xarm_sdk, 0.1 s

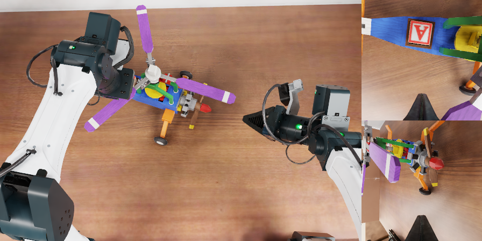R 301 -140 173, 42 76 -49, 0 -54 -84, 0. L 384 165 184, 26 -5 -96, -21 -98 0, 0. Camera 24 20 904, 36 0 -93, -3 -100 -1
right.set_servo_cartesian([301.3, -140.2, 172.9, -120.4, -13.1, -21.3])
right.set_gripper_position(0)
left.set_servo_cartesian([384.0, 164.6, 183.7, -179.8, -15.4, -12.3])
left.set_gripper_position(0)

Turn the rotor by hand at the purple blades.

right.set_servo_cartesian([301.3, -140.3, 173.0, -120.4, -13.0, -21.3])
left.set_servo_cartesian([354.0, 147.6, 183.8, -179.9, -15.0, -16.1])
